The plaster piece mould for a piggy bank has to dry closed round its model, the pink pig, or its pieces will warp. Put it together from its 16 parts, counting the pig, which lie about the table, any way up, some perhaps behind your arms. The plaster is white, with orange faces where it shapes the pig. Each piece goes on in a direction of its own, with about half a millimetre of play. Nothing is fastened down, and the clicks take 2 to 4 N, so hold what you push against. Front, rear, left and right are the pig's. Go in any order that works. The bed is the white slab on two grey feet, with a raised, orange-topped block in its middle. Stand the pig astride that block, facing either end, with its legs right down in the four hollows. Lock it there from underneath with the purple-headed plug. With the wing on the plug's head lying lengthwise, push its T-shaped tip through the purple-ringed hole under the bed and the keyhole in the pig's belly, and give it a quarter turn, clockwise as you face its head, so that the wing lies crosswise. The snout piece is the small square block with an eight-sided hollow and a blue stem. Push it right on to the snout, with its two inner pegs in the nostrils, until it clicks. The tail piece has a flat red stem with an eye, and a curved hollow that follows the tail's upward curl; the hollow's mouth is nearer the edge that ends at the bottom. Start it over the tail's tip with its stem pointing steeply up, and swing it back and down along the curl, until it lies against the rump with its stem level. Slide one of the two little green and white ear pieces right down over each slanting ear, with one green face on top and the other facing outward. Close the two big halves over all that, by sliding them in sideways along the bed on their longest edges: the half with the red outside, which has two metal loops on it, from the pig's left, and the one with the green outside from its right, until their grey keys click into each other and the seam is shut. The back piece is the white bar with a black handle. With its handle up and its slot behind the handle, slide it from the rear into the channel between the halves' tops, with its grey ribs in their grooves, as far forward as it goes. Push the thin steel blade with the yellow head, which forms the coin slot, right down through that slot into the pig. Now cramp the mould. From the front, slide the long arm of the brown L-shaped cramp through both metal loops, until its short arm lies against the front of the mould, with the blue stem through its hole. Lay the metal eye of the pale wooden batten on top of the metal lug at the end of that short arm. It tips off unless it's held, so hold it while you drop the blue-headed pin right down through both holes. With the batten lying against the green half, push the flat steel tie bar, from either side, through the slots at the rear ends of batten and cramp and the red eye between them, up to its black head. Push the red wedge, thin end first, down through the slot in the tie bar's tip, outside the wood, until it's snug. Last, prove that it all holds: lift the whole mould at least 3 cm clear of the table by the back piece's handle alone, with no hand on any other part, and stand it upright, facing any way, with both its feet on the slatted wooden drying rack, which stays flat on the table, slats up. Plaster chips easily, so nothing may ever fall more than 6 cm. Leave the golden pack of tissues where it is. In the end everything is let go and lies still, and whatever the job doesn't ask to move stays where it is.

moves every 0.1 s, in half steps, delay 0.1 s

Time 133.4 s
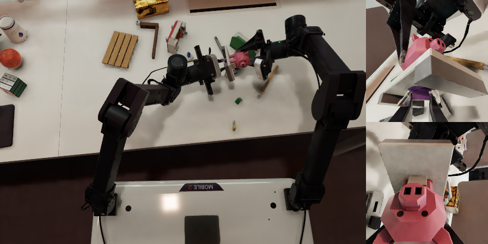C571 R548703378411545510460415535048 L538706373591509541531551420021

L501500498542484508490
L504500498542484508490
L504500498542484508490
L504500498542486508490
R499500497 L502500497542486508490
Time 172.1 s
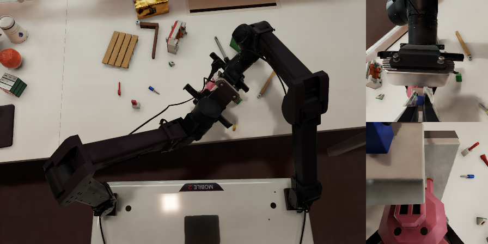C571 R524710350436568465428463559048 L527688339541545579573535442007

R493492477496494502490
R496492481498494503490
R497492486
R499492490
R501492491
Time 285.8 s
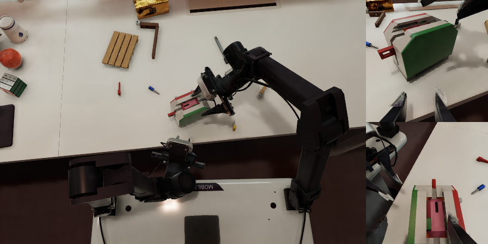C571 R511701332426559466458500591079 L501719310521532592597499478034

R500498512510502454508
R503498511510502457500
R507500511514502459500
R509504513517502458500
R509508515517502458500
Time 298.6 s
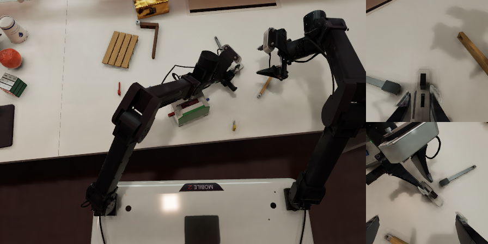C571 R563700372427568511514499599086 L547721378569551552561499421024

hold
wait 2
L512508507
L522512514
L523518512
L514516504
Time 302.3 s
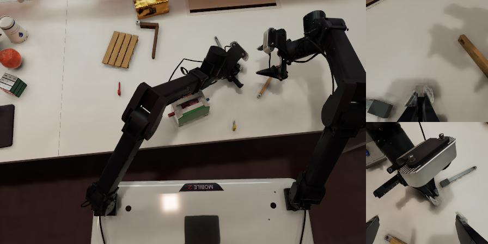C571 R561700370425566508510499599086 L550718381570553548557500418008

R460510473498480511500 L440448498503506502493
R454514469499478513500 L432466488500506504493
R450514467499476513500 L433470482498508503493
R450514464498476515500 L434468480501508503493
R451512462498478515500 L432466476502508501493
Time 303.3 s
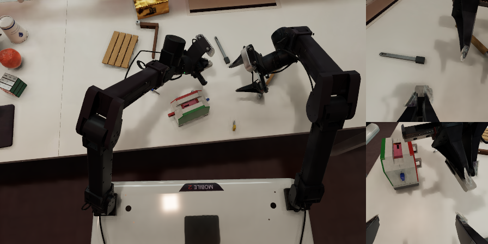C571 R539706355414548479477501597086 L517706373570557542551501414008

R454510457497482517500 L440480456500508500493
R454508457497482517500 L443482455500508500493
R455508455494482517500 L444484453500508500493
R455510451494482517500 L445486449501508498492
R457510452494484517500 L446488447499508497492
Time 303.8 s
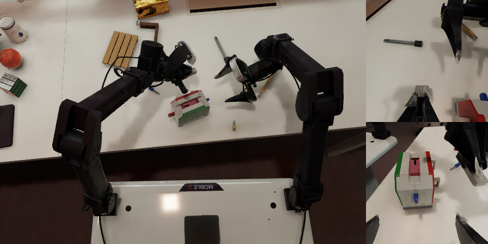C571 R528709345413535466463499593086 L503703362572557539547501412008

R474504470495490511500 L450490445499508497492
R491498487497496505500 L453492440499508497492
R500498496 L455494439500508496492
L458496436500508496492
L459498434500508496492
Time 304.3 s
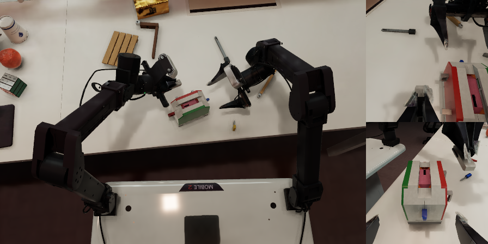C571 R526709343413532463460499592086 L491702349574556537544501410008

L461500433499508494492
L462504432500506493492
L464506430501504494492
L468504438501504494492
L483508440501504494492
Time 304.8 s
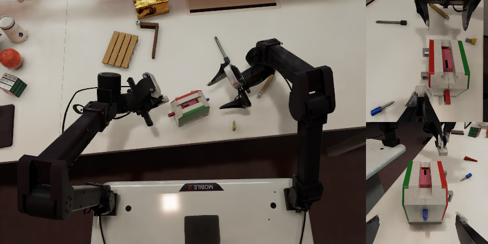C571 R526709343413531463460499592086 L482702336576554536543501410008

L497514441500504493492
L502516447500504493492
L516504475501502494492
L526498495
L527498505499502497492
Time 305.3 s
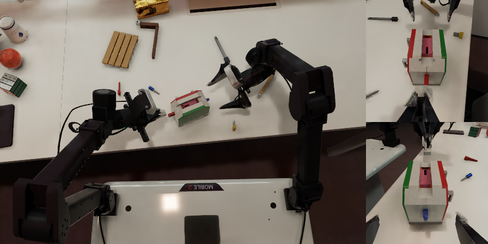C571 R526709343413531462460500592086 L483704328578551535541500409008

L520502506
L517500506
L516498508
L515498507
L516498505
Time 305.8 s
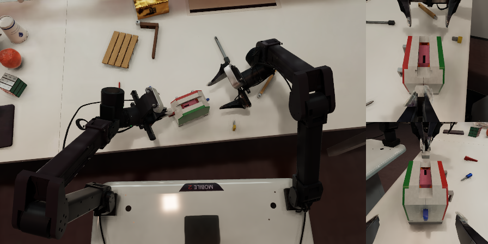C571 R526709343413531462460500592086 L488705329579551535540499409008

L513500506
L507500504
hold
hold
hold
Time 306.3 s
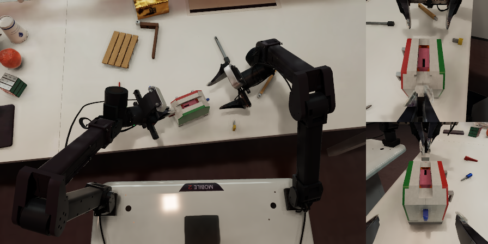C571 R526709343413531462460500592086 L489705329579551535541499409008

L502498501502500497492
L502496501503500495492
L506498501
L510500499
L509500501
L508500503
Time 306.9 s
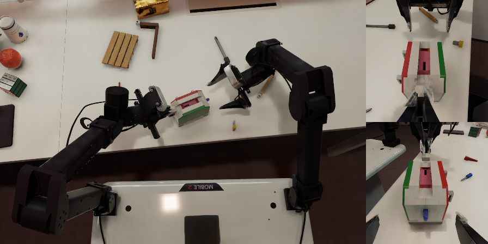C571 R526709343413531462460500592086 L491705330580549535541499409008

L511500505
L515498507
L510498506
L505500503
hold
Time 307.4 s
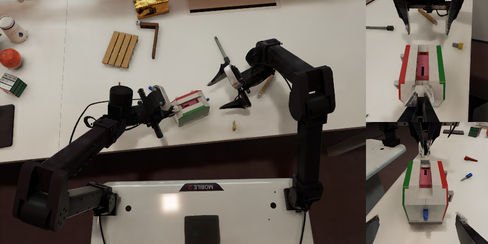C571 R526709343413531462460500592086 L493705330580549535541500409008

hold
hold
L510498506
L522498514
L528498515
L527498514
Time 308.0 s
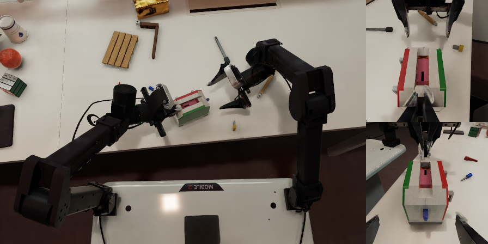C571 R526709343413531462460500592086 L496705332580549535540500408008

L520498513
L511498509
L509500508
L512500507
L514498508
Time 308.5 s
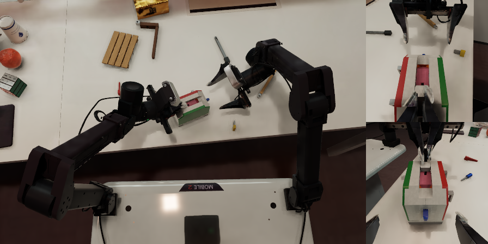C571 R526709343413531462460500592086 L500705334580549535540499408008

L512500507
L513500506
L511500505
L505500503
hold
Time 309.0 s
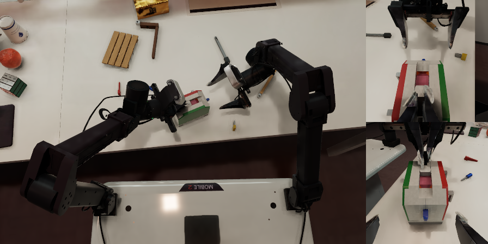C571 R526709343413531462460500592086 L503705335580549535541500409008

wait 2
L515500507
L526500511
L523498512
L520498510
L520500510
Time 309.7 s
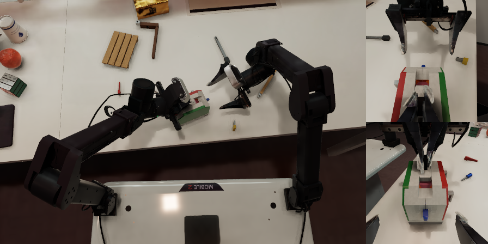C571 R526709343413531462460500592086 L507705337580549535541500409008

L518498509
L512498507
L512500507
L513500506
L513500506
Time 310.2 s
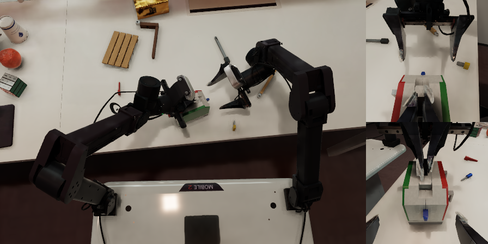C571 R526709343413531462460500592086 L511705338580549535540500409008

L510500504
L508500503
L503498502
hold
hold
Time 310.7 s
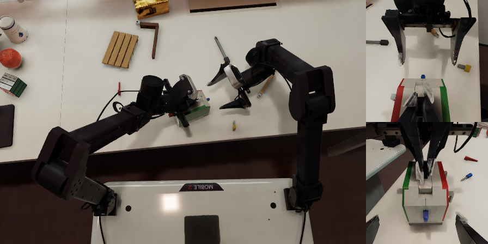C571 R526709343413531462460500592086 L512705339579549535541500409008

hold
L502498501501500498514
L502500501500500500512
L502500501500500500510
hold
L497504498
L497504498
L488498493
L480494487
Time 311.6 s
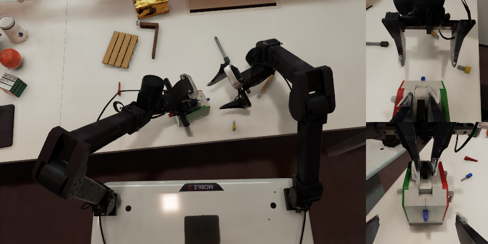C571 R526709343413531462460500592086 L511704338580549535541499409019

L466480483
L456472480
L470480484
L489496488
L499504494
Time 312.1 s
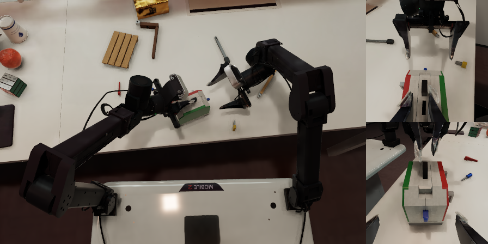C571 R526709343413531462460500592086 L505700336579549536542499409019

L500500496
L500500496
hold
hold
hold
hold
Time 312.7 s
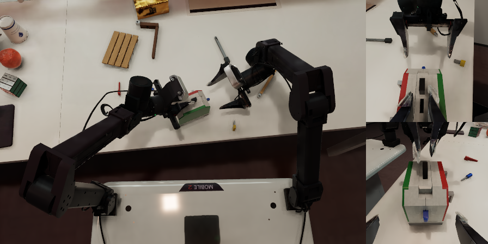C571 R526709343413531462460500592086 L505700336579550535541498409020

hold
L505498503488492504505
L510496506478484510505
L523478512473474514500
L529468514472468515500
L532478508473466516500
L528498504472464518500
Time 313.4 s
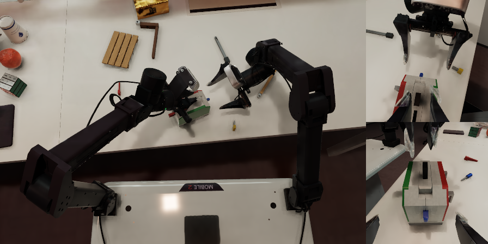C571 R526709343413531462460500592086 L512694337569561538555489417023

L526518495473460521500
L526520493478458520500
L525522490484456518500
L525522490488456519500
L526522488494454520500
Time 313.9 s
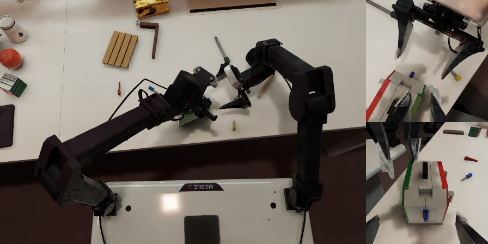C571 R526709343413531462460500592086 L520698334547577543577487438023

L527522484500454519500
L524518480507452516500
L525512475512452515500
L529504473520454510500
L528500470526456507500
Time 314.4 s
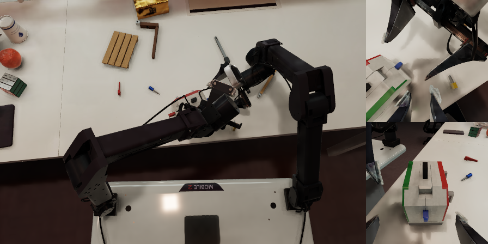C571 R526709343413531462460500592086 L530702325520578559594501467023

L533498466532460501500
L535496463536464499500
L538506462538470493500
L535514463540476489500
L525510475531482491500
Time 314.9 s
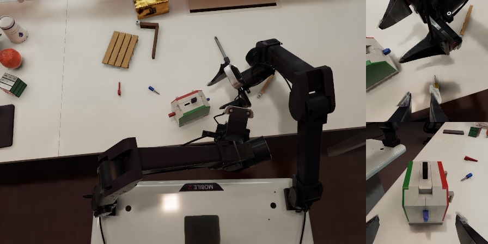C571 R526709343413531462460500592086 L540705315509563577599504485023

L517522480526488493500
L514536481523490493500
L513548480522492495500
L511540479518494497500
L504526500517494496500
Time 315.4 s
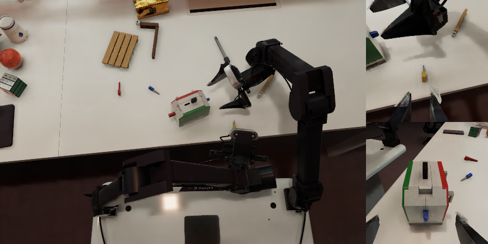C571 R526709343413531462460500592086 L545716308509552585599501489023

L498520515515494498500
L496518518514494500500
L494516517512494500500
L496510514512496500500
L494508513512496500500
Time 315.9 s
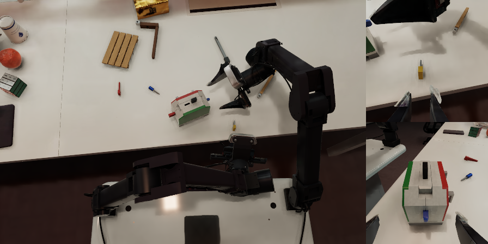C571 R526709343413531462460500592086 L545721310508548587600499491023

L494508513511496502500
L494508513510496504500
L492508514511496502500
L492502509509496501500
L493498507508496503500
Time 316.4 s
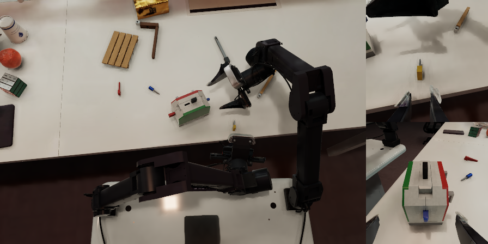C571 R526709343413531462460500592086 L545724311509546588600498491023

L493494507508496503500
L493494507508496503500
L493492507508496503500
L494494506508496503500
L495496504
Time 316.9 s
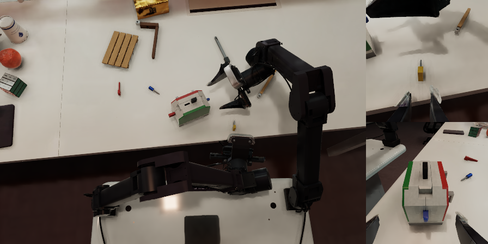C571 R526709343413531462460500592086 L545724312507544590600499492023

L496498502
L499498502
hold
hold
L502506515
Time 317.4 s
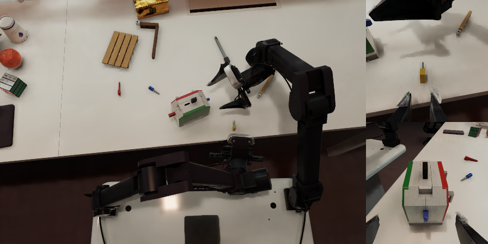C571 R526709343413531462460500592086 L544724312507543590600500493023

L505510526
L505514529
L504510517
L505512510
L506514509
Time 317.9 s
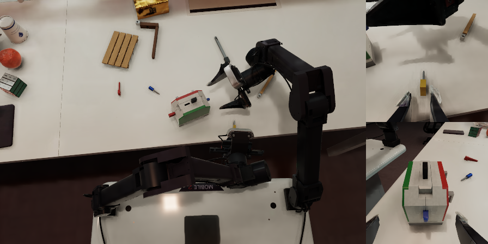C571 R526709343413531462460500592086 L545725317506541591600500494023

L504516512
L503514511
L503512511496502500500
L505512510
L505512508
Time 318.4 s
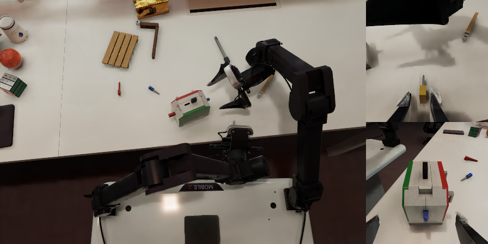C571 R526709343413531462460500592086 L544727321505542591600501494023

L506508501
L506504499
L506504499
L504506498
L504504498
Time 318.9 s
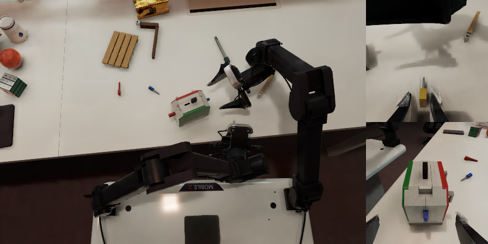C571 R526709343413531462460500592086 L545728322505542590600500494023

L504504498
hold
hold
hold
L501500498500500500476
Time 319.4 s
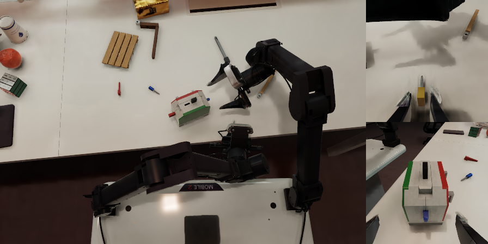C571 R526709343413531462460500592086 L545728321506543590600500493023

L500500500500500500476
L500500500500500500489
L500500500500500500493
L500500500500500500493
L500500500500500500493
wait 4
L490486496500496504493
L480470494497494508493
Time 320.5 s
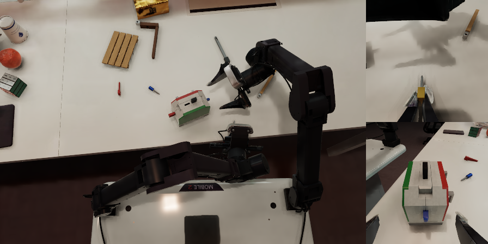C571 R526709343413531462460500592086 L545728321505544590600501493007

L482446461497494505493
L493424432497496498493
L499426419495494490493
L494436430491488485493
L483454475484480480493
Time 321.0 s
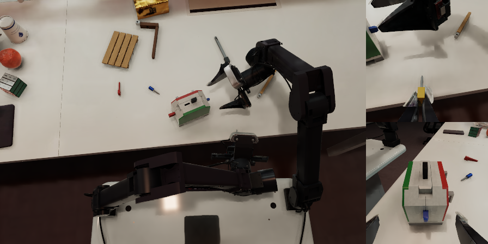C571 R526709343413531462460500592086 L545715307504549587600498496007

L476466508479474477493
L475474529476470474493
L474476531476468474493
L474478531478468475493
L475478529478470475493
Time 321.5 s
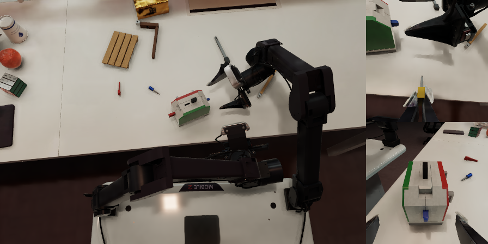C571 R526709343413531462460500592086 L540710311497564577596480521007

L474478531477468476493
L474476531477468476493
L470476529480468476493
L470478529480468476493
L471476527480468476493
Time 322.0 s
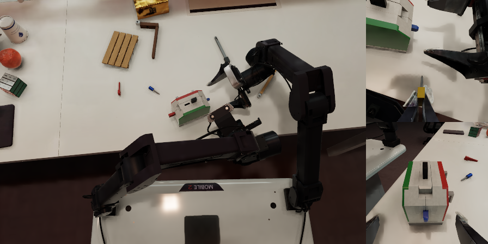C571 R526709343413531462460500592086 L535706319492577564582469548007

L471476527480468476493
L471474524482466477493
L469474523480466478493
L468472520480466478493
L467470519480466476493
